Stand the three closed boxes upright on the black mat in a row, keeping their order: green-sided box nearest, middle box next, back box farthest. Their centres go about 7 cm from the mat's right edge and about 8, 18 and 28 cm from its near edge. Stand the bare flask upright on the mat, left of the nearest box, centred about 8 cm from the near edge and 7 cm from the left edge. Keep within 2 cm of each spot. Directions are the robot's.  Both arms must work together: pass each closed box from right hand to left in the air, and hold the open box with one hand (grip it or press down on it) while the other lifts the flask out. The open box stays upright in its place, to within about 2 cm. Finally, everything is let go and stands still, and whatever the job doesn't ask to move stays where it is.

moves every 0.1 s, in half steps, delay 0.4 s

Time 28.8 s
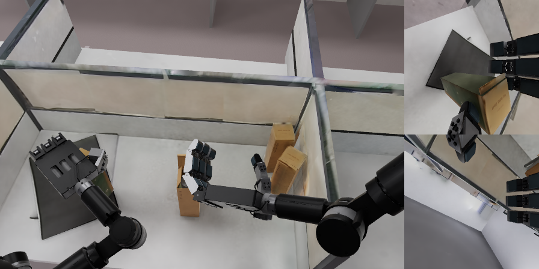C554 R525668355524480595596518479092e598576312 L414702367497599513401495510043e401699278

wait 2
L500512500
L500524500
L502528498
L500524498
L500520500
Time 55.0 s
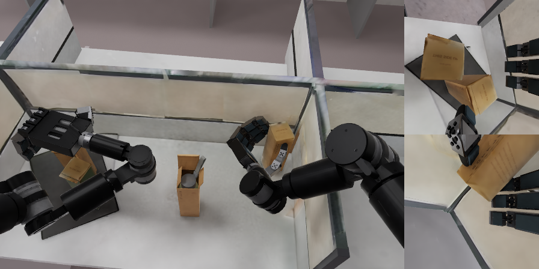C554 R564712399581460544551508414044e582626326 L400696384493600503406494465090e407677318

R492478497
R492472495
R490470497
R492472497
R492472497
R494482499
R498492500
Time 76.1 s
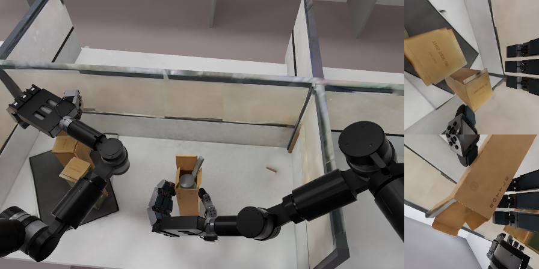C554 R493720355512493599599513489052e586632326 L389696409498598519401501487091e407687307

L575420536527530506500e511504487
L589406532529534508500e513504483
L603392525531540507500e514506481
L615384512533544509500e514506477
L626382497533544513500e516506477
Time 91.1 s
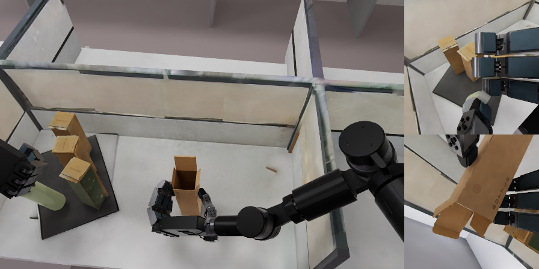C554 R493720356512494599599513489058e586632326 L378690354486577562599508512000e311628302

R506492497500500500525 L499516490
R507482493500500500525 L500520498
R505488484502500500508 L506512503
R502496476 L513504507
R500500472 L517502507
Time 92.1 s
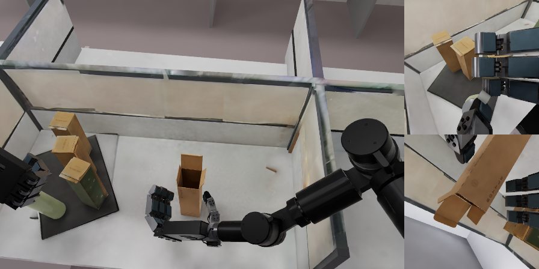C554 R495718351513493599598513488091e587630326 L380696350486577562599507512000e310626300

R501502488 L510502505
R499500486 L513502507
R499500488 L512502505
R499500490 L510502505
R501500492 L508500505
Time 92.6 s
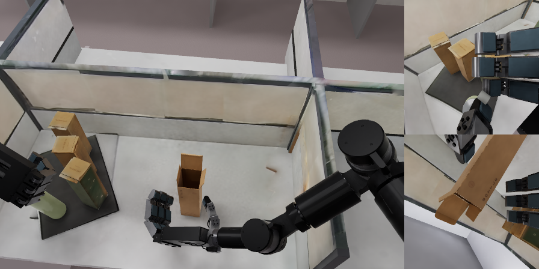C554 R495718348513493599598513488091e586630326 L382696351487577562599507512000e311628302

R501500492 L508500503
R499500492 L508502503
R499500492 L506502503
R499500494 L506500503
R500500496 L504500504
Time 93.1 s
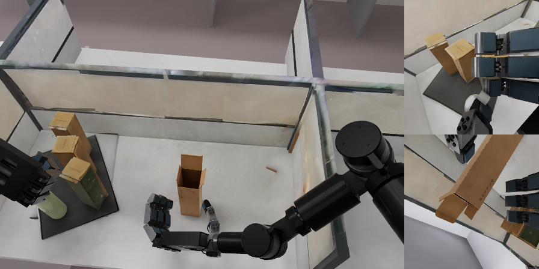C554 R494718344513493599598513488091e585630326 L385697352486578561599508512000e312630304

R500500496 L504500504
R499500494 L504502502
R502500496 L504502502
R500500496 L504500502
R500500496 L504500504
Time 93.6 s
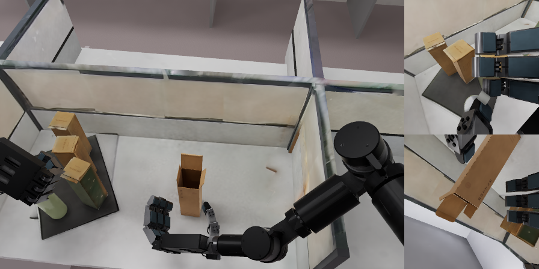C554 R494718343513493599598513488091e584631326 L387697352486578561599508512000e313632305

R499502494 L504500504
R499500494 L504500502
R500500496 L504502502
R500500496 L506500501
R500500496 L506500501
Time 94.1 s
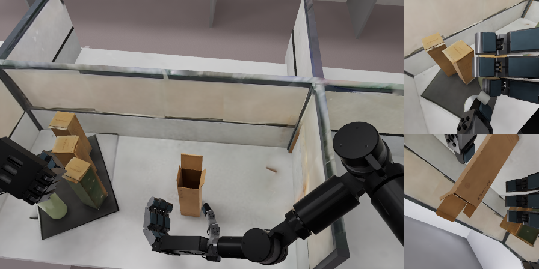C554 R494718342513493599598513488091e584631326 L388697353486578561599508512000e313632306

R502500496 L504500504
L502500502
hold
hold
hold
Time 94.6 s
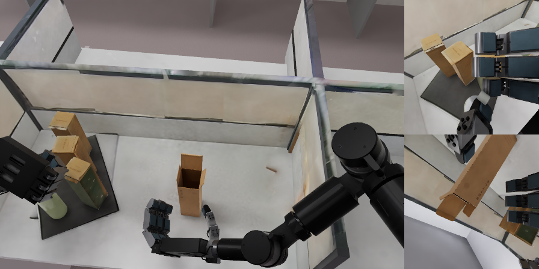C554 R494718341513493599598513488091e583631326 L389697354486578561599508512000e314633306

L498500500500502500540
L498500500500502500540
L500502500500500500522
hold
hold
hold
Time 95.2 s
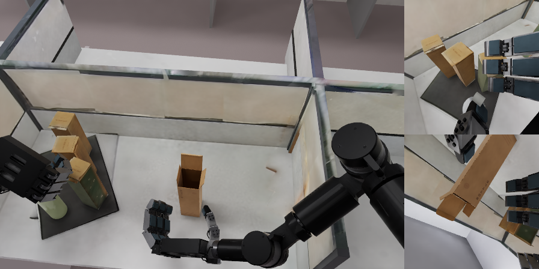C554 R494718340513494599598513488091e583631326 L389697354486578561599508512033e314634307

hold
L500488498500500500507
L501476494500500500507
L501472494
L501472494
L501472494
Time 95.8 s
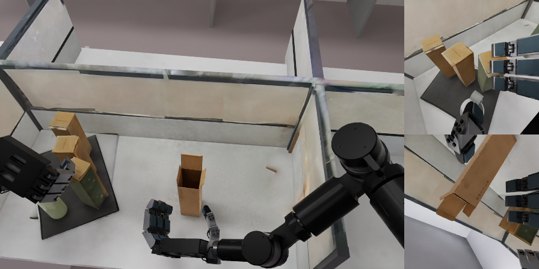C554 R494718340513494599598513488091e583631326 L389697354486578561599508512046e314634307

L499476494
L499474494500500500507
L501472494500500500507
L501472494
L501472492
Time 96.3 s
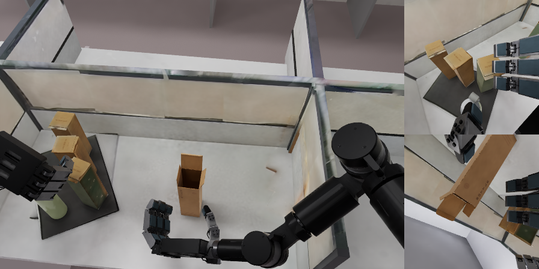C554 R494718340513494599598513488091e583631326 L390691353486578561599508512052e313632306

L501472492
L502476496
L500486498
L500496500
hold
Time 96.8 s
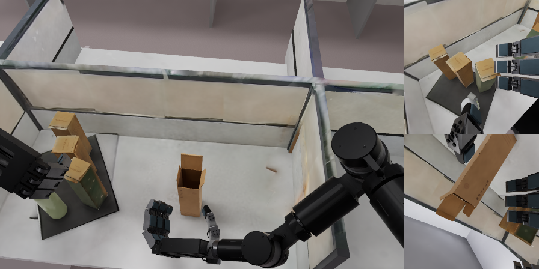C554 R494718340513494599598513488091e583631326 L390683351486578561599508512058e312630305

hold
hold
hold
hold
hold
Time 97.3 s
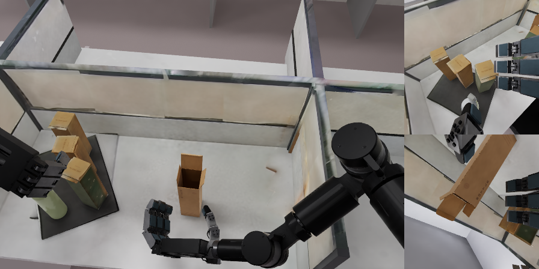C554 R494718340513494599598513488091e583631326 L390681351486578561599508512058e312630304

hold
hold
hold
hold
hold
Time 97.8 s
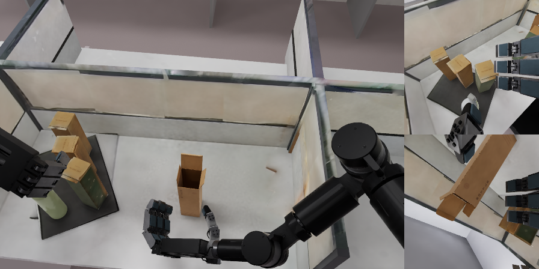C554 R494718340513494599598513488091e583631326 L390681351486578561599508512058e312630304

hold
hold
hold
hold
hold
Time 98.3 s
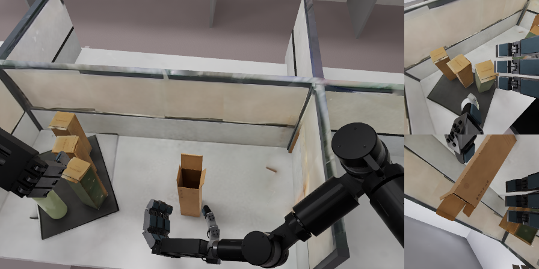C554 R494718340513494599598513488091e583631326 L390681351486578561599508512058e312630304

done
